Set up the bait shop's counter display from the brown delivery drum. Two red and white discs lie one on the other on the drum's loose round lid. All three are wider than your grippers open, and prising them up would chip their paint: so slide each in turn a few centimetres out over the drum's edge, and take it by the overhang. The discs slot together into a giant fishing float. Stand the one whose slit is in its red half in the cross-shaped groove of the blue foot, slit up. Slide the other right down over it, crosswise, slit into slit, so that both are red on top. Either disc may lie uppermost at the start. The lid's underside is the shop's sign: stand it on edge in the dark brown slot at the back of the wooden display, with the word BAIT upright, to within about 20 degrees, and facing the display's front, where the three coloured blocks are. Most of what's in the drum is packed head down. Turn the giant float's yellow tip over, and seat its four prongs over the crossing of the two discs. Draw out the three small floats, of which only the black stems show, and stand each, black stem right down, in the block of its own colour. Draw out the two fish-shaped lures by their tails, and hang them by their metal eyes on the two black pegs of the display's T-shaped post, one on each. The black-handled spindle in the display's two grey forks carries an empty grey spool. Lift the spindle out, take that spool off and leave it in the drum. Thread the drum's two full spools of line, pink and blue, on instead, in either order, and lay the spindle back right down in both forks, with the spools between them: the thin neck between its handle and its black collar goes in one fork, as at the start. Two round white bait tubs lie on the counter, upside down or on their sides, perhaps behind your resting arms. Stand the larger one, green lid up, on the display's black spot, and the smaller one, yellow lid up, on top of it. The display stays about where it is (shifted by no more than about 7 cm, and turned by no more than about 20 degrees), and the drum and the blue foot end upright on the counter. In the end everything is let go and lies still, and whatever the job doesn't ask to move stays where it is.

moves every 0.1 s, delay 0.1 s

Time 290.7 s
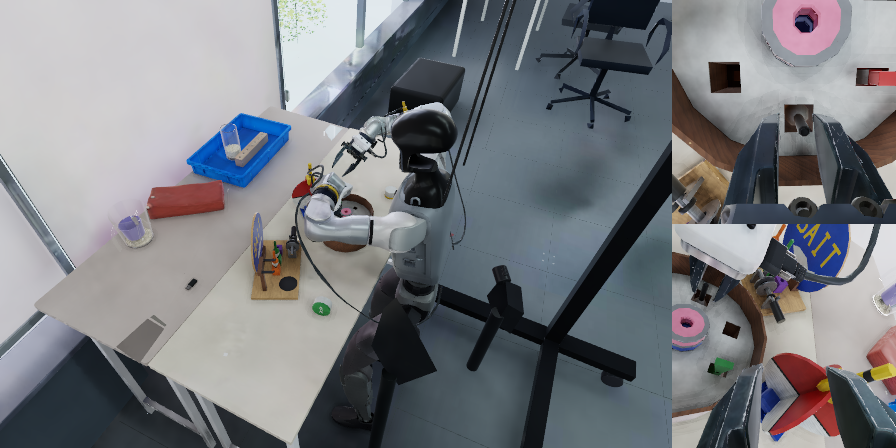C545 R499697507434549443425450543035e571661525 L501723476515596522580501440018e489668422

hold
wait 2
L501501500500500500482
L501500500500500500482
L501500500500500500494
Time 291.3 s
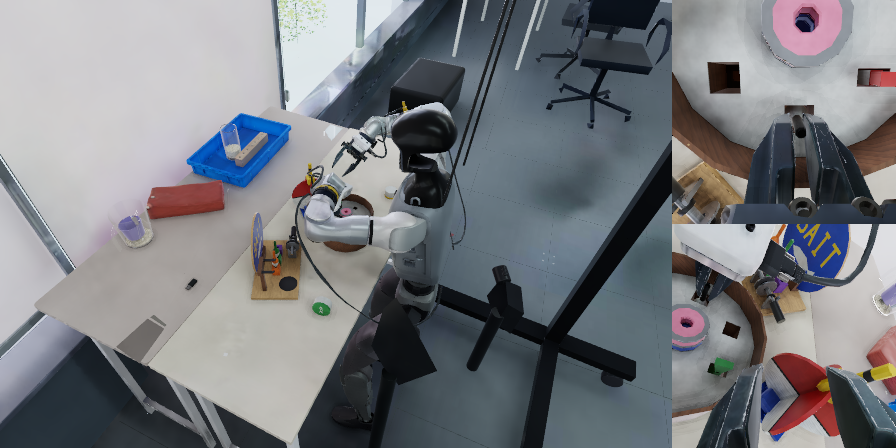C545 R499697507434549443425450543035e571661525 L501723476515596522580501440005e489667422

L501500500500500500495
L501500500500500500495
L500500500500500500495
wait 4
L501489500
L501479500
L501466500
L500459500
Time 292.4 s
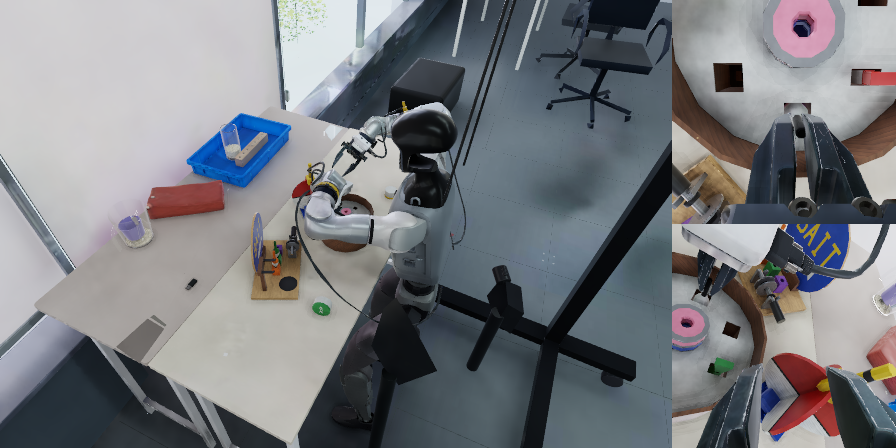C545 R499697507434549443425450543035e571661525 L501716476514597522580502440005e490664422

L500469499
L500472499504499497495
L499471500508498496495
L497472502515497495495
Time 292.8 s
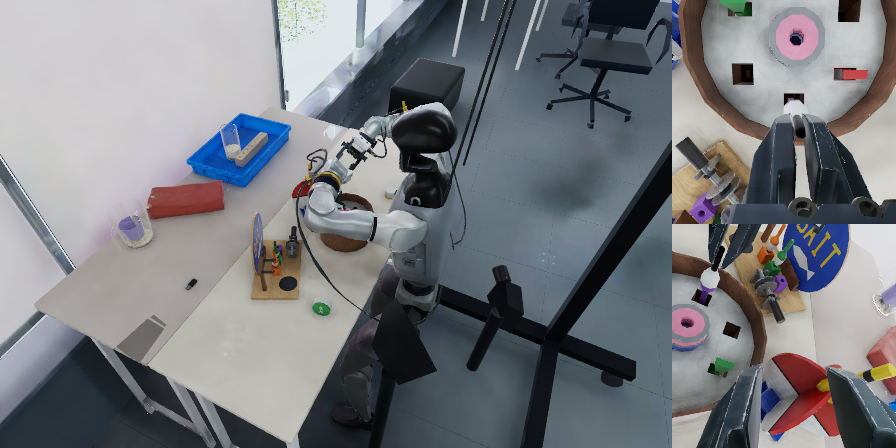C545 R499697507434549443425450543035e571661525 L499706476515595528581504442005e490660418

L498480503520498494495
L498486503522498493495
L499486504523499493495
L499485505523499494495
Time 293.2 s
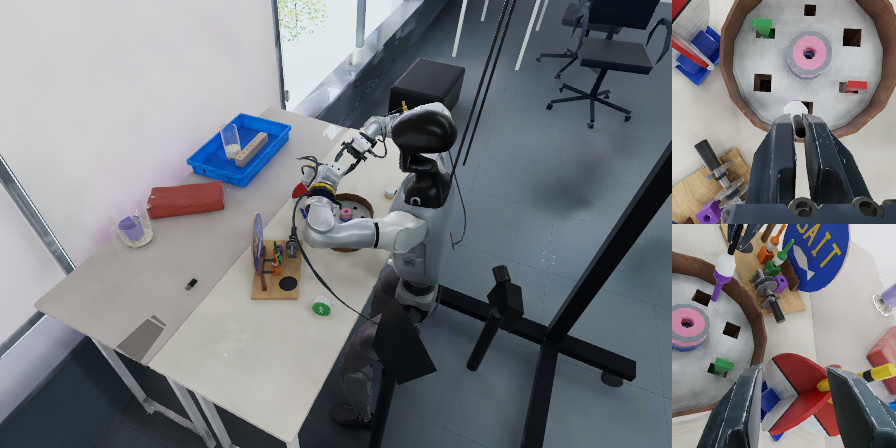C545 R499697507434549443425450543035e571661525 L497702476521584550585510448005e491664408

L498484505523499494495
L498483505524499494495e506522476
L498483505524499494495e507523478
R499498498493499498500 L497481505524498495495
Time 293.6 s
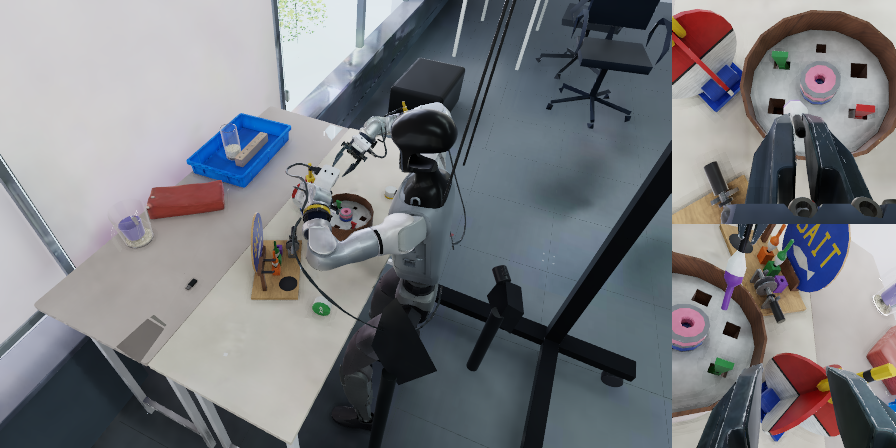C545 R499697507434549443425450543035e570661525 L496699477526568568588513454005e493670400

R497496495486499496500 L495480505524497497495
R496494494480499494500 L495481503524498496495
R496494494478500493500 L496481503524498495495
R496494494478500493500 L495480503525498495495
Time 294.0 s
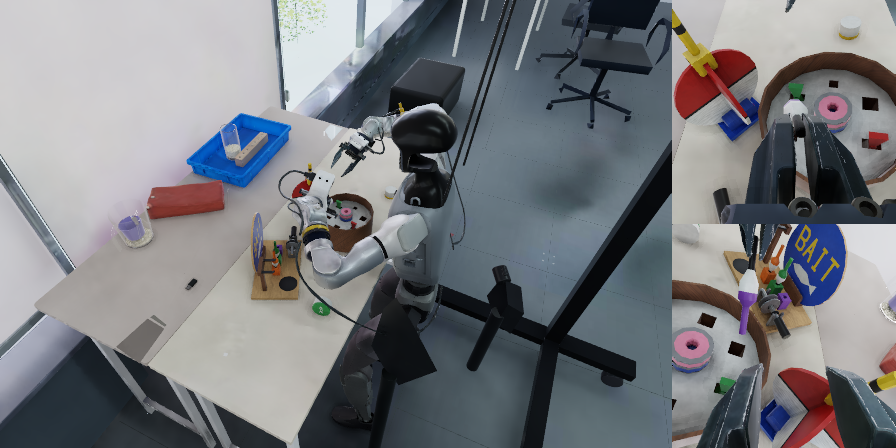C545 R498696504438542433422464550035e568663526 L495695478526547585590519462005e496678394

R496493494478500494500 L493480502524497495495
R496493494478500493500 L494480502524497495495
R496493495478500493500 L494481501524497495495
R496494495478500493500 L494482501524497495495
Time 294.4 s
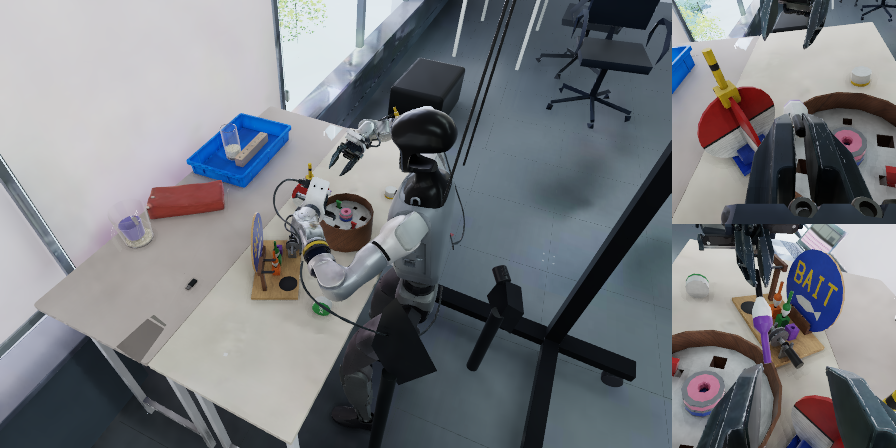C545 R497694501441528424419484557035e565665526 L492690479524521595594521472005e499685391

R496494495478500493500 L493482500524496495495
R495494495478500493500 L493482500524496495495
R495493494478500493500 L493483499524496495495
R496493494478499493500 L493484498523497496495
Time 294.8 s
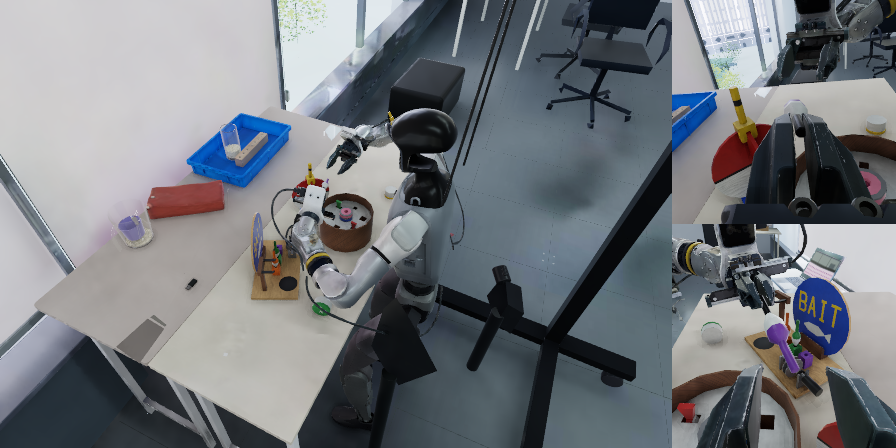C545 R495693498443510419419509558035e562668527 L489685479518489598597519484005e502695394

R496493495478499493500 L493484497523497496495
R496493495478499493500 L493485497522497495495
R495493495479500494500 L494486497522496495495
R495492494479500494500 L494487497522496495495e512525521
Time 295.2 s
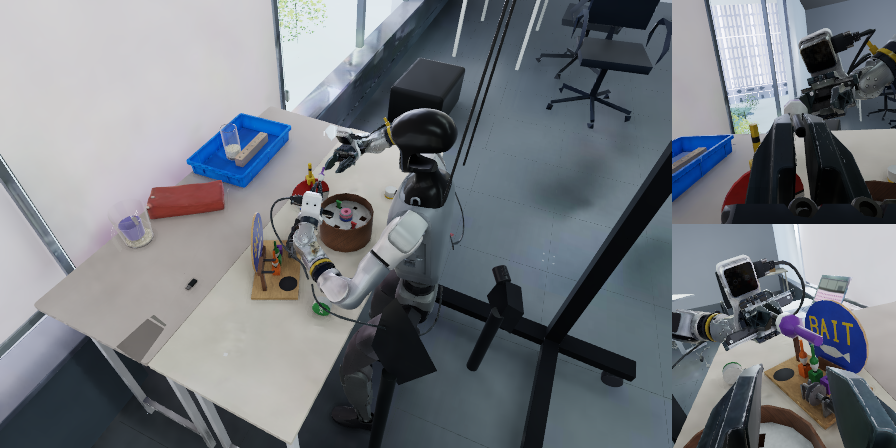C545 R494691495443494418421530553035e559672527 L486680479512463592599515494005e505703399

R496492493478499494500 L494487497522497495495e512524524
R496491493478499494500e501518500 L496491497515498497495
R496491493478498494500e504525499 L498495497506499500495
R495487493480498496500 L502498497
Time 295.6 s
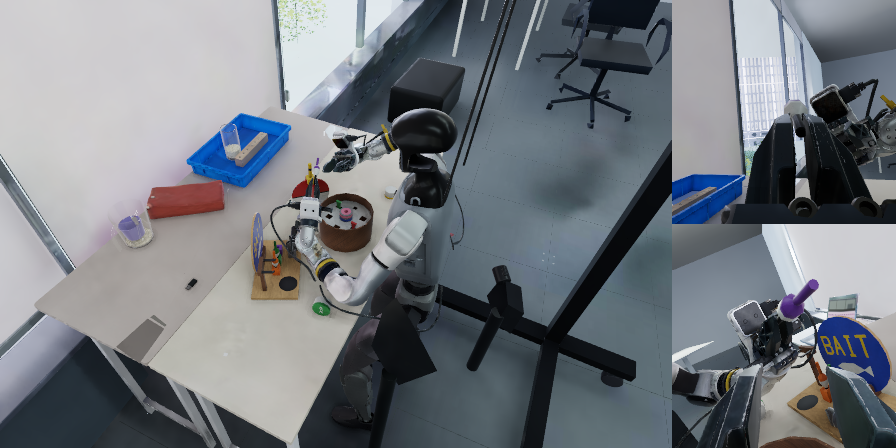C545 R493691493441480422425549544035e559676527 L484678478507449585599512500005e508708404

R494483493481498498500 L504499499
R496486496487499499500 L504498499
R497488496487499498500 L504498500
R497488495485499497500 L504498499
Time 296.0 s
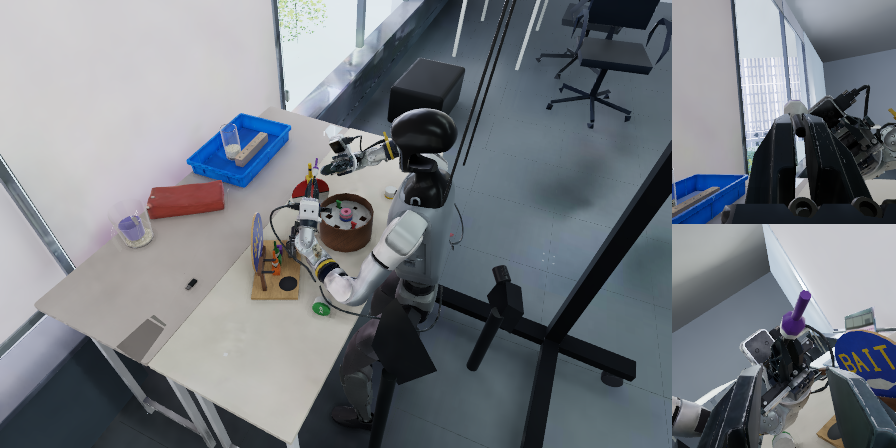C545 R491688491441468426427560533035e561685526 L484678478507449586599512500005e508708404

R498491495487499498500 L504498499
R500491497494499500500 L504498499
R501493499 L504498500
R501497498 L504498500
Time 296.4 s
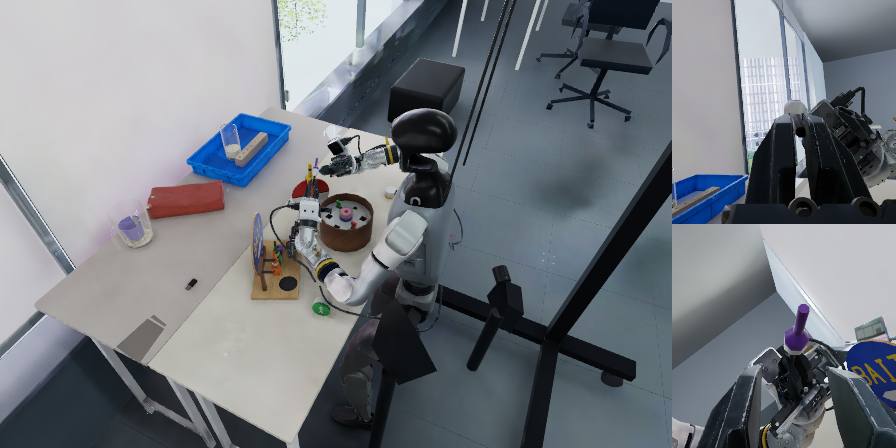C545 R491686490440462430429565526035e561689525 L484678478507449586599513500005e508708404

R501498498 L504498500
R501498498 L504498500
R501499498 L504498500
R501499498 L504498500
R501499498 L504498500
R501499498 L504498500
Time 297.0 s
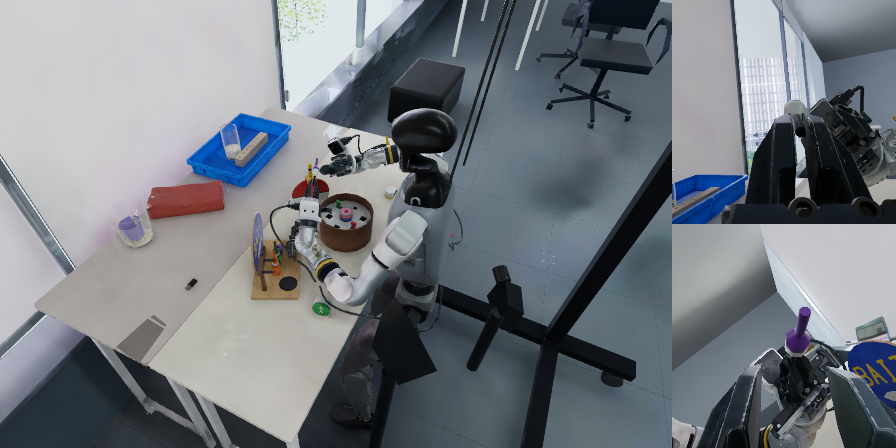C545 R491686490440462430429565526035e561689525 L484678478507449586599513499005e508708404

R501499498 L503499500
R501499498 L502500500
R501499498
hold
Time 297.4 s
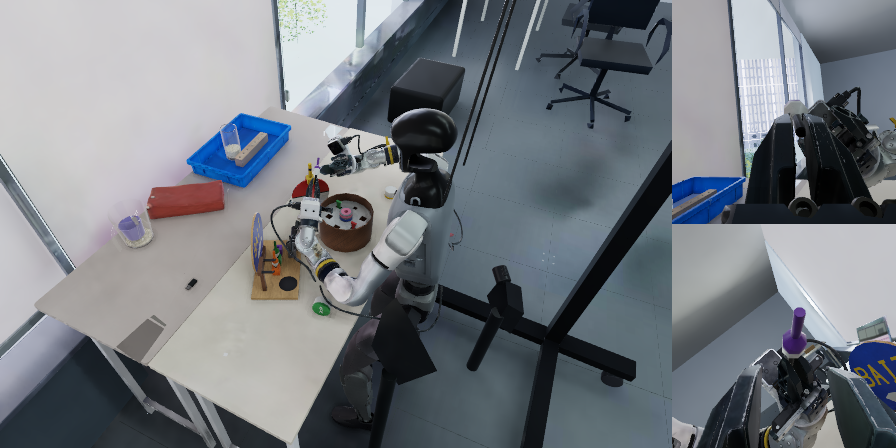C545 R491685489440461430428565525035e561689524 L485677478508448585599513499005e508708404

hold
hold
R495498496
R491497492499500499500
R489494488
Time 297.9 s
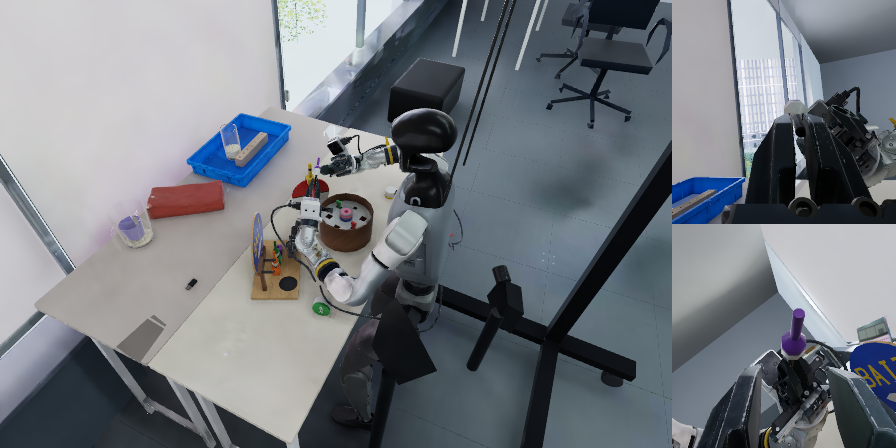C545 R489685488440461431429566525035e560690524 L485678478508448585599513499005e508708404

R490494488
R492494489e493513494
R495496493e496515493
R497496495
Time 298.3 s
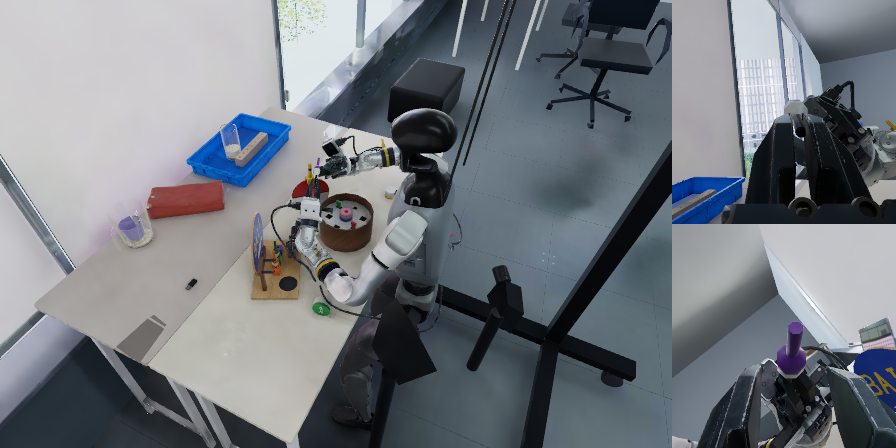C545 R487683484440460431429567523035e558692523 L485678478508448585599513499005e508708404

R496495497
R495496494
R495495493e493511494
R496495492e493513492
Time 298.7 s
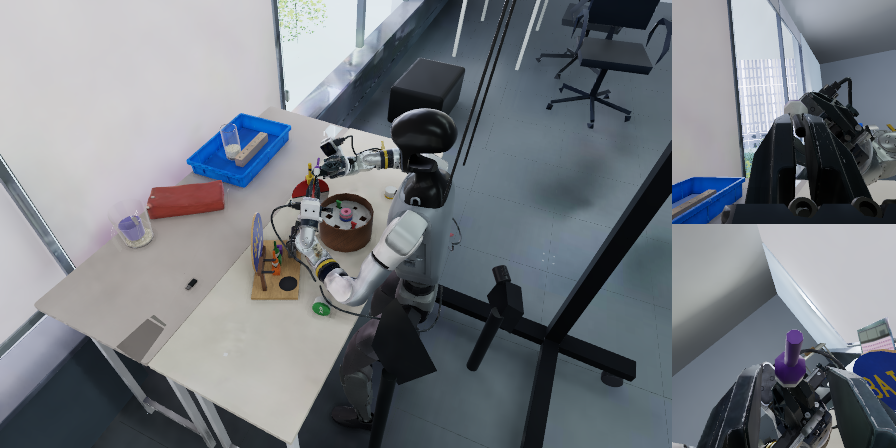C545 R485682482440460431429566524035e557696521 L485677478508448585599513499005e508708404

R497496496
R498499499
hold
hold
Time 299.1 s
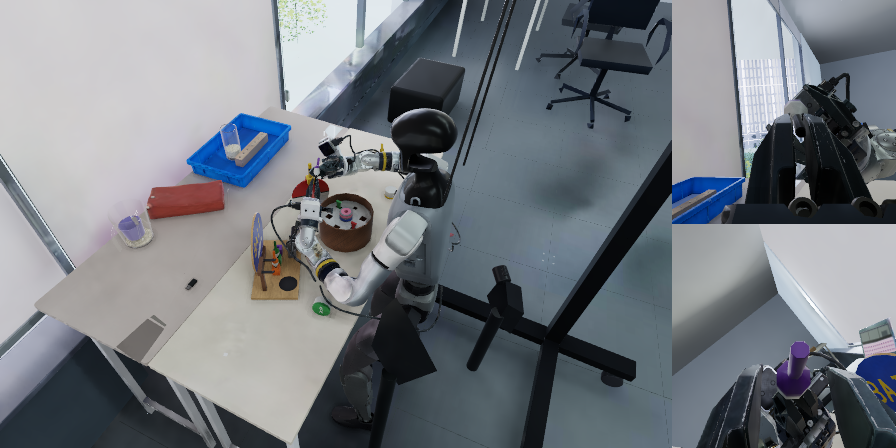C545 R484682482440461431429566525035e556698520 L485677478508448585599513499005e508708404

R500499499500499501465
R500499499500499501465
R501499499500499501479
R500499499501500500485
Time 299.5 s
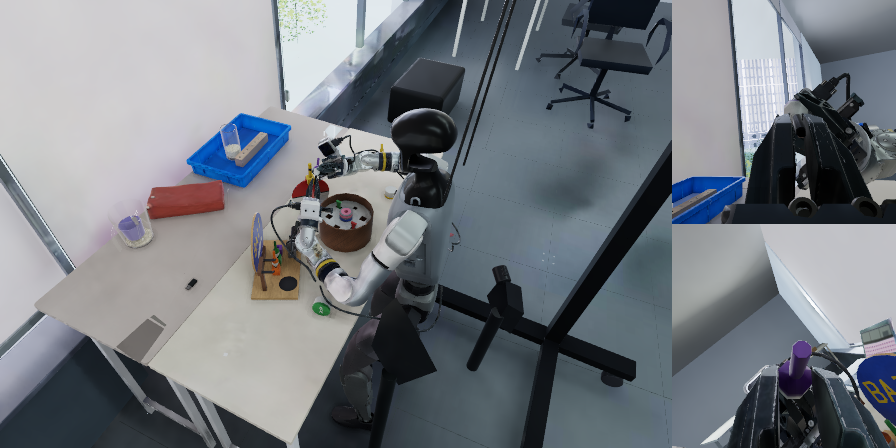C545 R484682482440461430429566524016e556698520 L485678478508448585599513499005e508708404

R500499499501500500485
R500499499501500500485
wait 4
L500500500500500500514
L500500500500500500513
L500500500500500500510
hold
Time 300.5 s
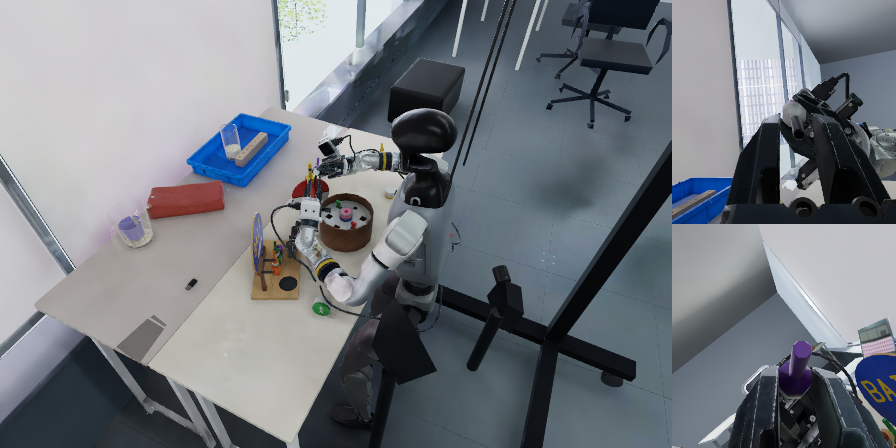C545 R484681482439461430429566525016e556698520 L485677478508448585599513499017e508708404

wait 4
L500502497
L499504495
L498505491
Re499508495 L497506489
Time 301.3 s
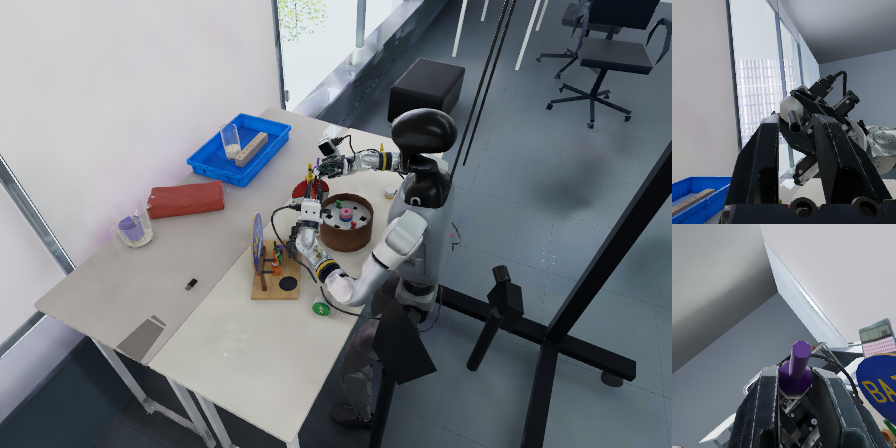C545 R484681482440461430429566525016e556698520 L485678477509448585599513498017e509708403

R493508494508501499490e494507495 L496508486
R486515490516503497490 L496509485
R480523488522505494490 L496510484
R479525487522505494490 L497510484
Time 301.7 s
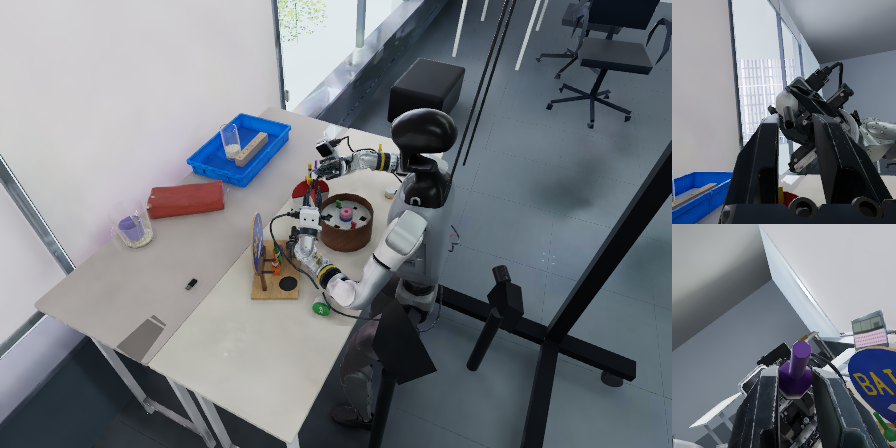C545 R481684478440474424429561535016e552698519 L483683471506449586599511500018e510708400

R477529488523507493490 L503505485499502502500
R475531489524508492490 L509499486497505505500
R478529487523506493490 L510494488494506505500
R480525485522504494490 L507494490492505503500
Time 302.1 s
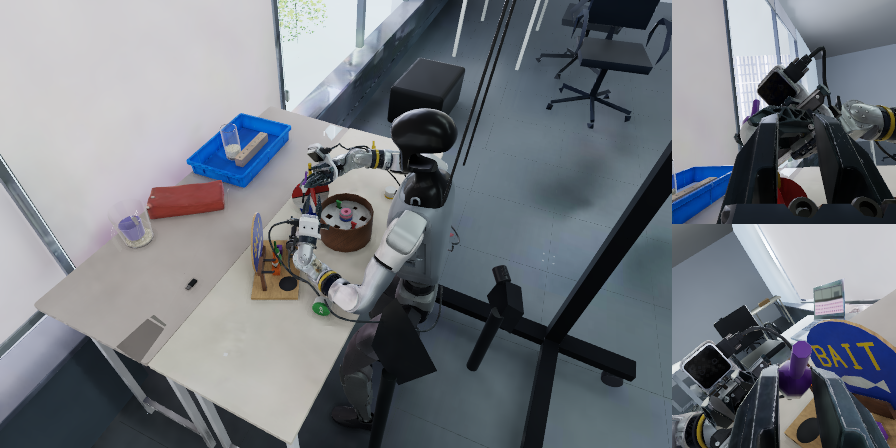C545 R474693474434501425436552557016e546695519 L486683467513454588599516494018e511706395

R480526486523505494490 L507494491491505502500
R480527486523505494490 L505494491491504500500
R480526486523505494490 L503495490490503499500
R480526487522505494490 L502495489490502499500
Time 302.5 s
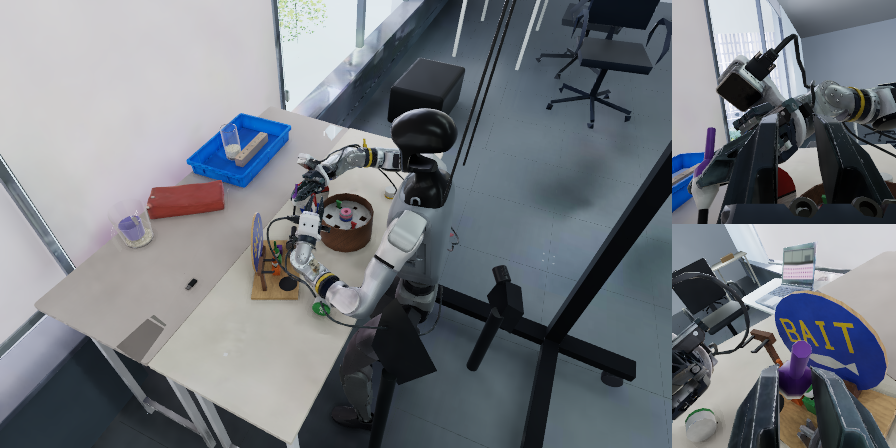C545 R468700470432522430441539570016e540692517 L488682464518464591598517487018e510701390

R481526487523505494490 L499496488490500498500
R481526488523505494490 L497497487490498497500
R480526488523505494490 L495497485491496496500
R480526489523505494490 L495497483492495497500
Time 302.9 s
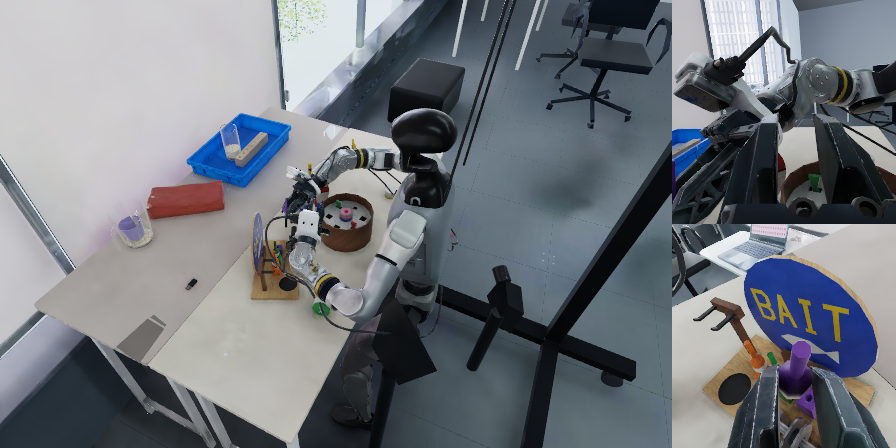C545 R461708465431546444446520582016e531688512 L487682459516477596598511487018e511694383

R487519494516504495490 L495496488496496498500
R489517497513504496490 L495495489498495499500
R489515498512504497490 L494496488499494499500
R488513495512503498490 L494497486499493499500
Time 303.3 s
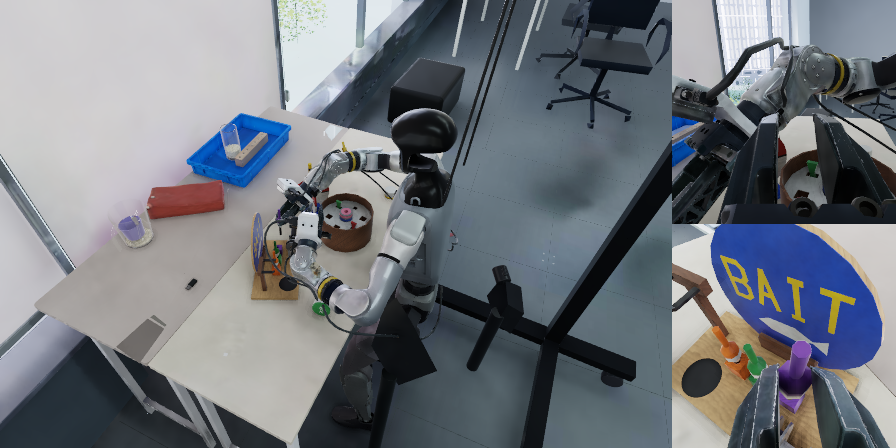C545 R458713463432556453449510585016e525686507 L487682456511481597599508490018e513690379

R490511497511503498490 L495495489500494500500
R493510500507502499490 L495495490500495500500
R496509500503501500490 L495496490499495501500
R497508501 L495497490499495500500
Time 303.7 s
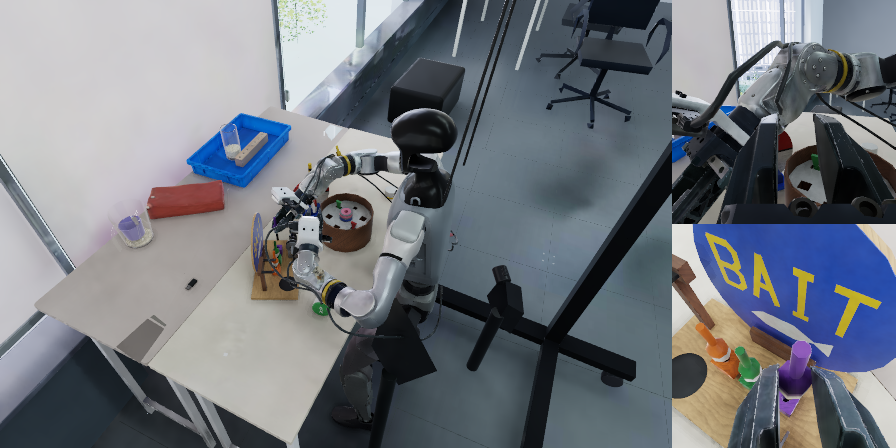C545 R456717463432562460451502587016e522685503 L485682452505482598600507496018e516687376

R498508499 L495497490500495500500
R499509499501501500490 L495496490500495500500e507497495
R498507499 L495496492500495501500
R498504499 L496496495499497501500
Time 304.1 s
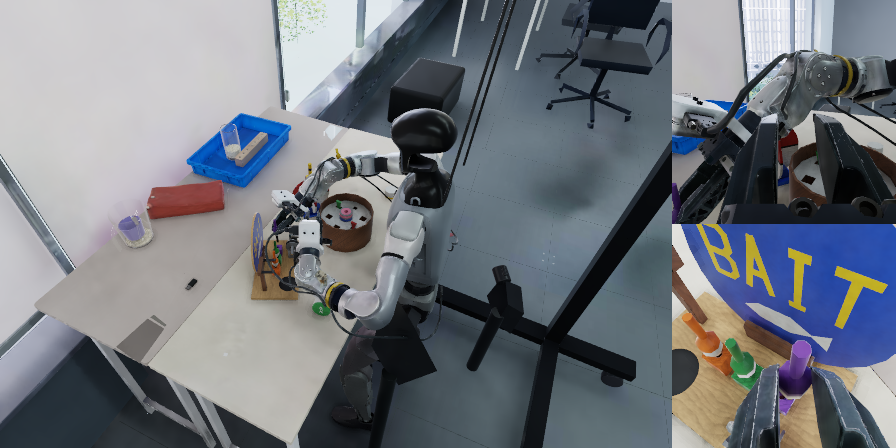C545 R456719462432562460451502587016e522686503 L484681449500482598600506501018e518685375

R498502500 L497498498
L498500498
L498500498
L498500498
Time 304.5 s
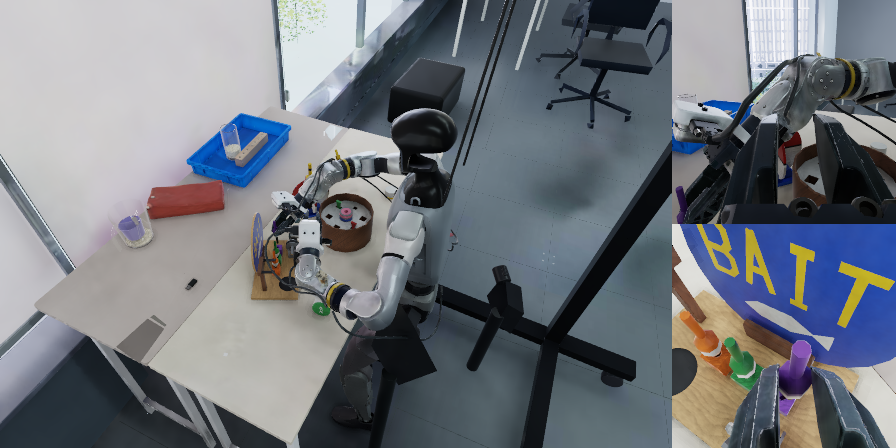C545 R456720462432562461451502587016e522686502 L484681449500482598600507501018e519685375

L498499499
L497499499
L498499498
L497500498
L497499498
L497500498
L497499499
L497499499
L497499498
L497500498
L497500498
L497500498
L497499499
L497499499
L497499498
L497500498
L497500498
L497500499
L497499498
L497500499
R501502499 L497499498
R501503498 L497500498
R501504496500500501490 L497500498
R502504495 L497500498
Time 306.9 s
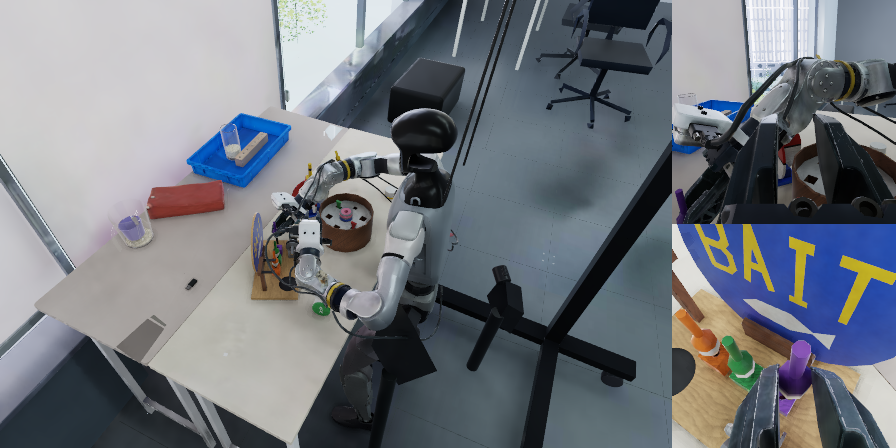C545 R456721462431562461452502588017e522687502 L484681449500482598600507501018e519685375

R502503496 L497500498
R501502498 L497500498
L497500499
L497500498
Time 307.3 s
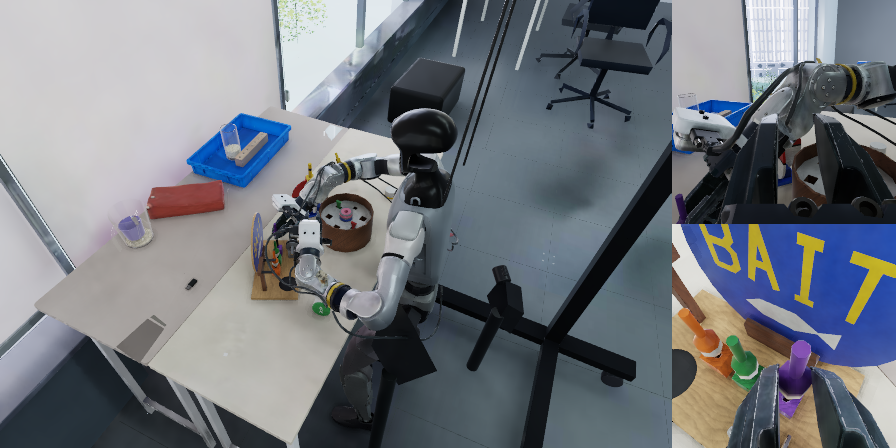C545 R456721461431561461452501588017e523688502 L484681449500482598600507501018e519685375

L497500499
L497500499
L497500499
L498500499
L498500498
L498500499
L498500499
L498500499
L498500499
L498500499
L498500499
hold
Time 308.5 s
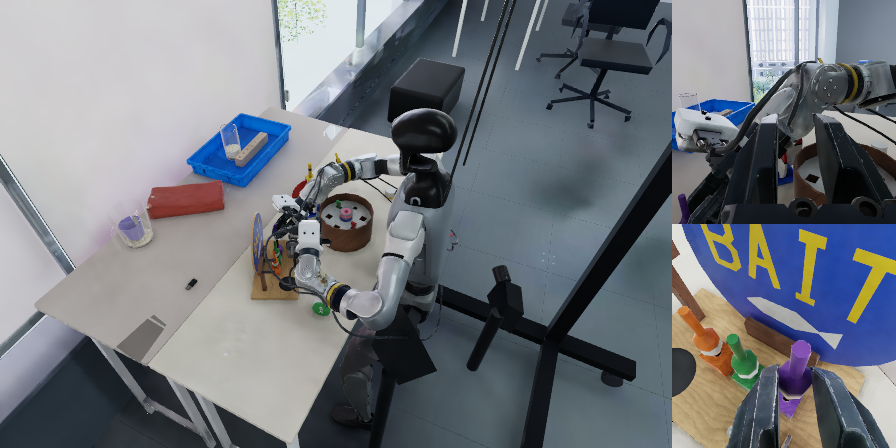C545 R456722461431561461452501588017e523688502 L484681449499483598600507502018e519685375

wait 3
R500501500
R500501499
R500502499
R501503500
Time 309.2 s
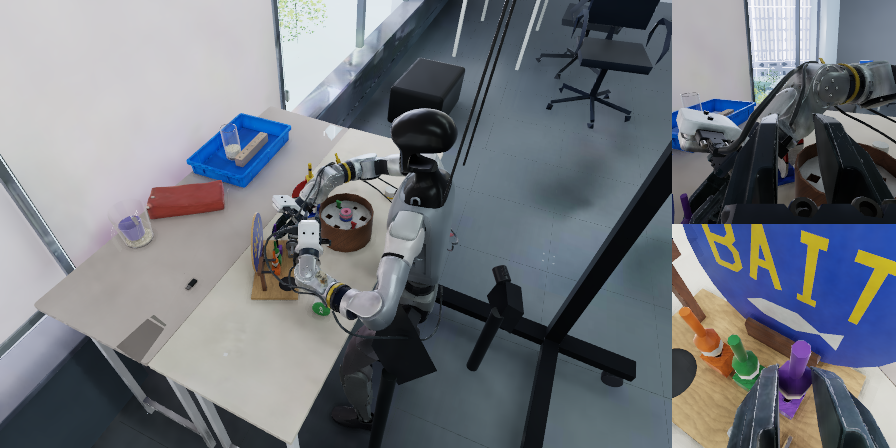C545 R456722461431561461452501587017e523688502 L484681449499483598600507502018e519685375

R501504501
R501504501
R500503501
R500503500
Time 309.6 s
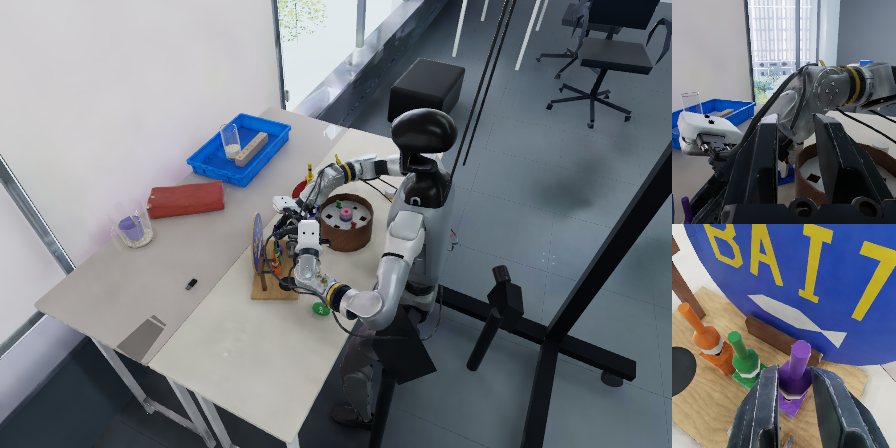C545 R456723461431561461452501588017e523689502 L484681449499483598600507502018e519685375

R500504501
R500505500
R500505501
R500506500
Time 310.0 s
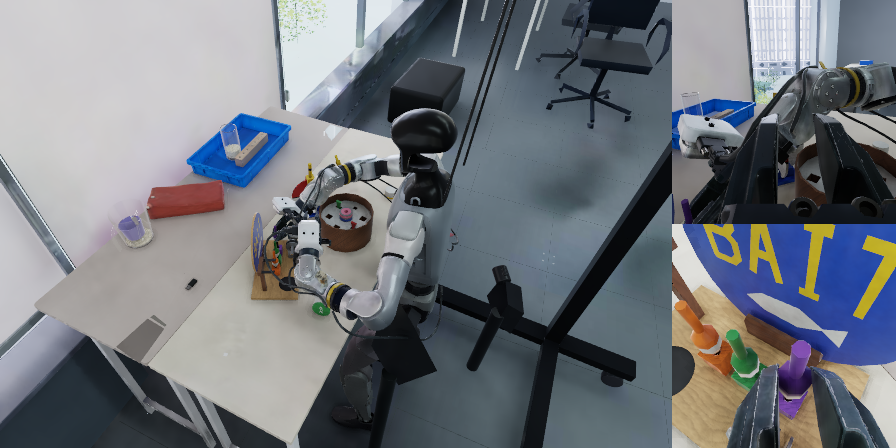C545 R456723461431561461451501587017e523689502 L484681449499483598600507502018e519685375

R500507501
R500500500
R500500500500500500490
R501500500
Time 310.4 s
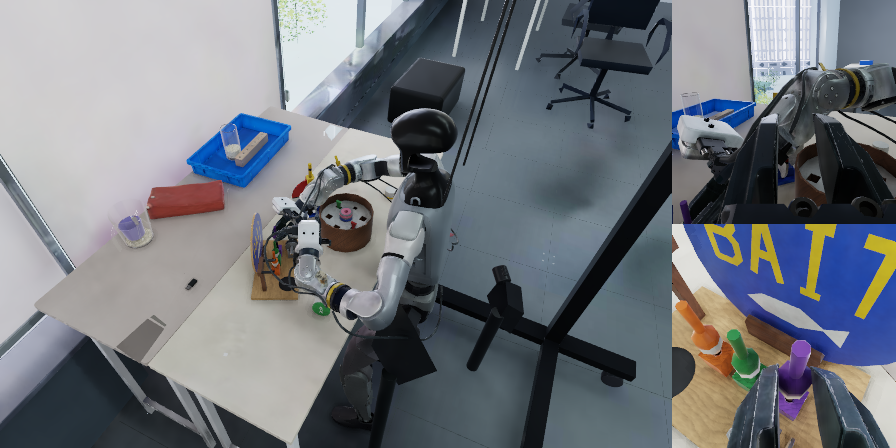C545 R456724461431561461451501587017e523689501 L484681449499483598600507502018e519685375

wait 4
R500501501
R500503501
R500504501
R500505501
R500506501
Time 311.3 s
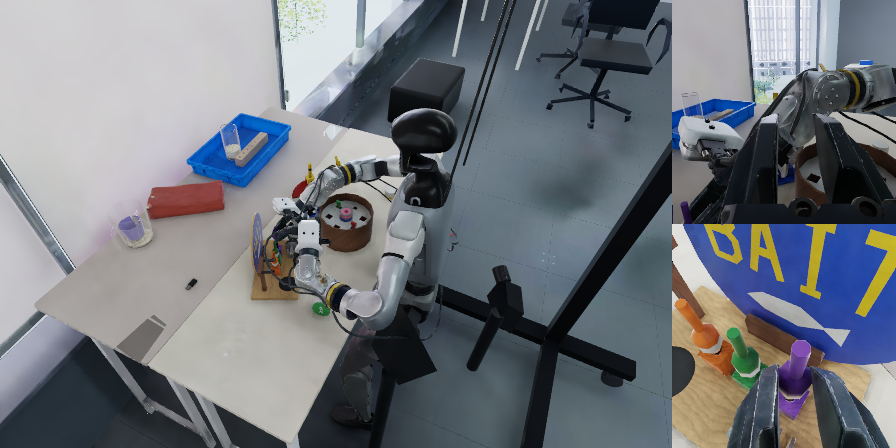C545 R456724461431560461451501587017e523690501 L484681449499483598600507502018e519685375

R500507500
R500508500
R500509500
R500509500
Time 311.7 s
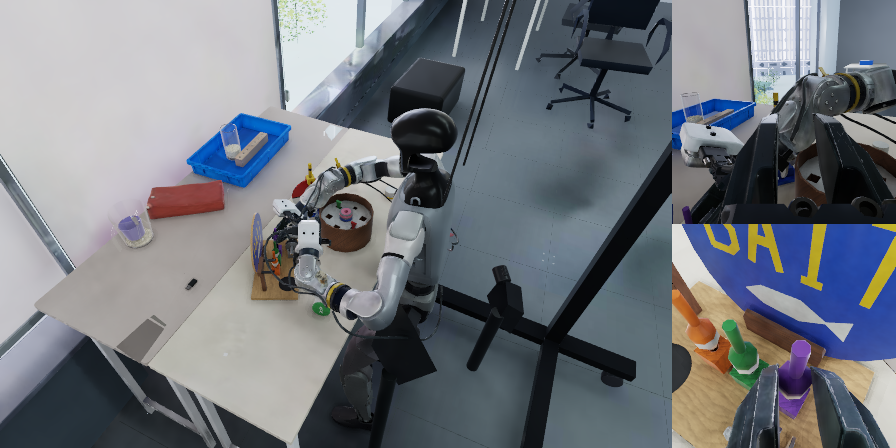C545 R456726461431560461451501587017e523690501 L484681449499483598600507502018e519685375

R500509500
R500509500
R500509500
R500509500
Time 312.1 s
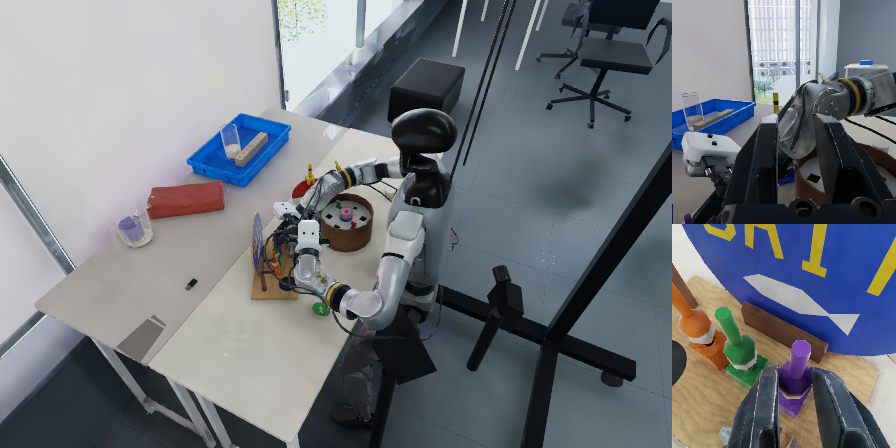C545 R456729461431560461452501587017e524692500 L484681449499483598600507502018e519685375

R500509500
R500507500
R500506500
R500500500500500500490
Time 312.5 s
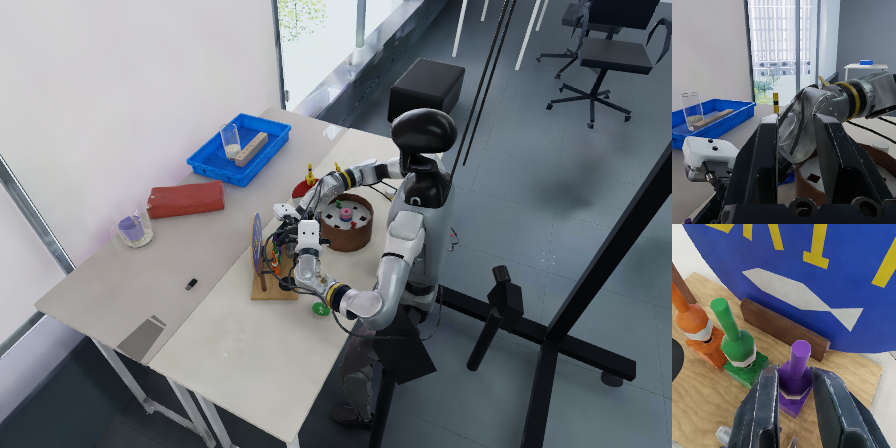C545 R456729461431560460451502587017e524692500 L484681449499483598600507502018e519685375

hold
hold
hold
R500501499500500500514 L498500495500500500520
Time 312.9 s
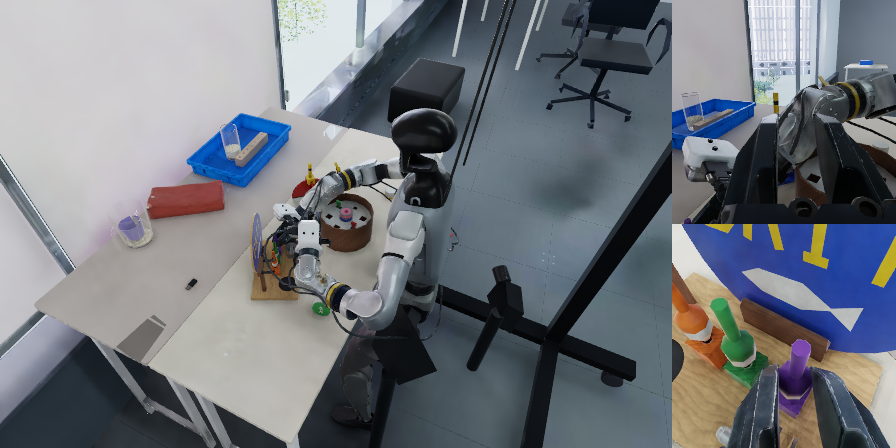C545 R455729460431560460451502587017e524692500 L484681449499483598600507502018e519685375

R500501499500500500508 L496500489500500500520
R500500499500500500506 L493500485500499500512
L492499484
R506496504 L495499489
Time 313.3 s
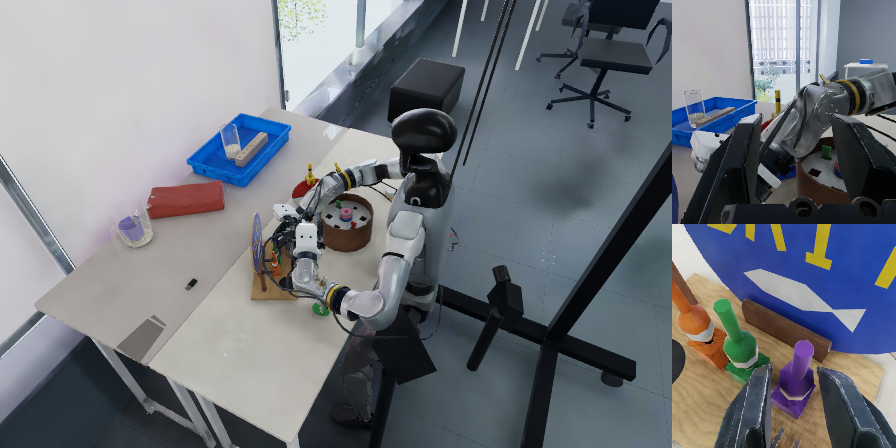C545 R456729460430560460451501587025e524692502 L482681444499483599600507502038e519684374

R512491508 L497499494
R521484512500499499500 L499499498
R527480513501498499500
R525484508508496496500
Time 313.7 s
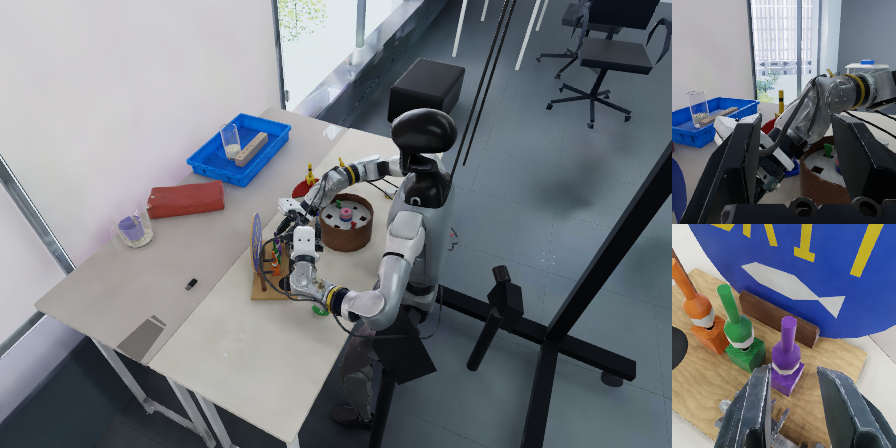C545 R462724466431561462451499587025e526689506 L481681443499483599600507503038e520684374

R521490501515494494500
R516496499519492492500
R515500501520492492500
R516503503519490490500
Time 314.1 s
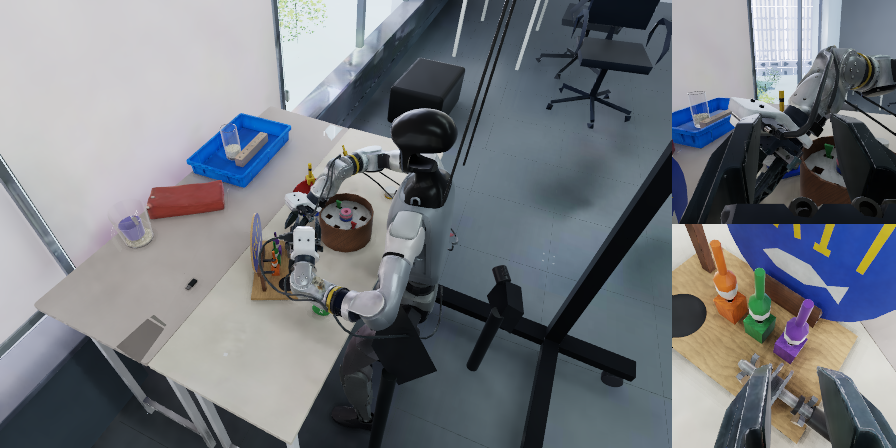C545 R467721466438571468443487581025e525684508 L481681443499483598600507503038e520683374

R516502503518489489500
R516501504517487489500
R516502505516487489500
R515501506515485489500
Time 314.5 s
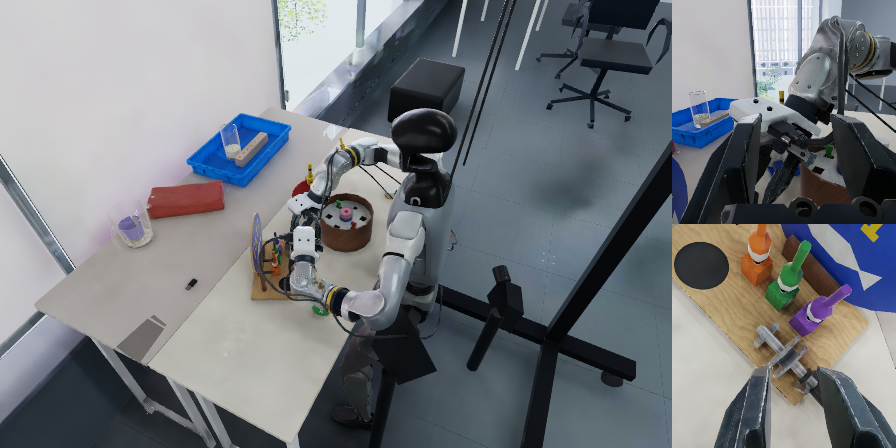C545 R473719466454585474426479564025e521674505 L481681443499483598600507503038e520683374

R514500507514485490500
R514499507512484490500
R514499507510483490500
R513497508509482491500
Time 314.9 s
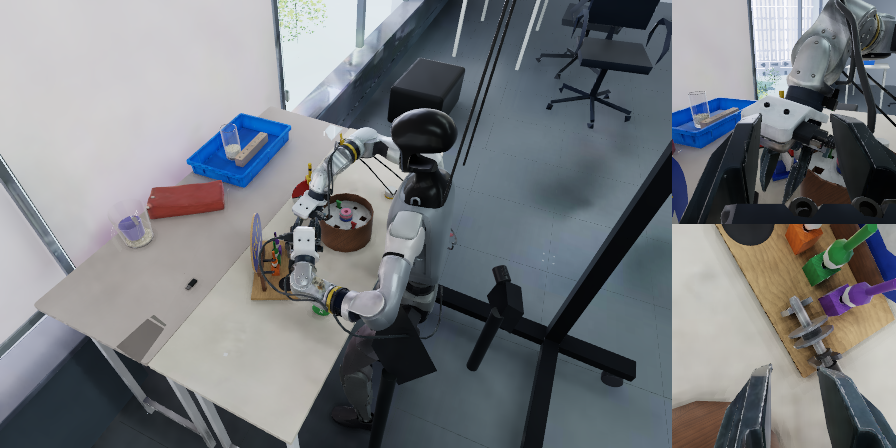C545 R478717467470593477412482543025e520666503 L481681443499483598600507503038e520683374

R513497508508481492500
R513496508507481492500
R513496507507480492500
R513495507506480493500
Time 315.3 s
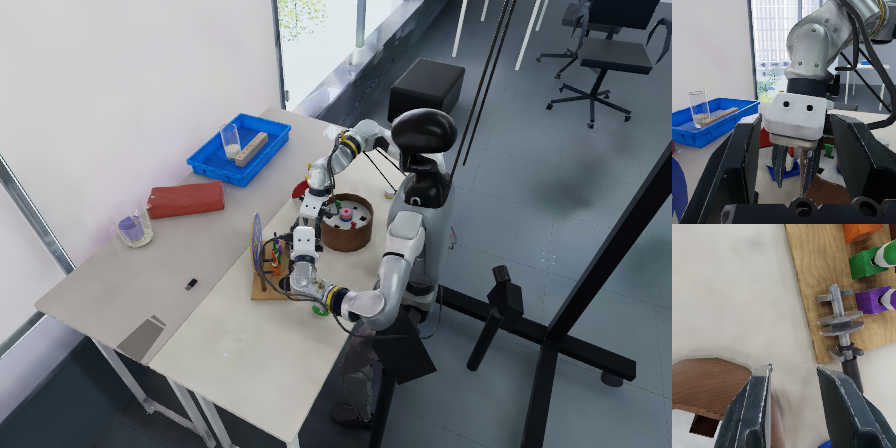C545 R482716467484596478403488522025e521661502 L481681443499483598600507503038e520683374

R512495508505480494500
R512494509504480495500
R513494508503479495500
R514494508503478495500
